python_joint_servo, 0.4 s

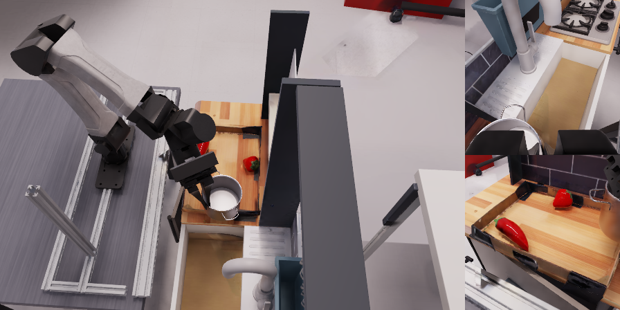R joints -20 69 36 -11 30 32, 264 -165 103, 41 -68 -60, -88 -46 -8, 5. Camera 341 -543 934, -2 53 -85, 100 6 1
arm.servo_j([-0.346, 1.208, 0.625, -0.191, 0.529, 0.553])
arm.gripper.move(0.005)

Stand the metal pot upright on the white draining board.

arm.servo_j([-0.527, 1.434, 0.715, 0.074, 0.353, 0.402])
arm.gripper.move(0.000)
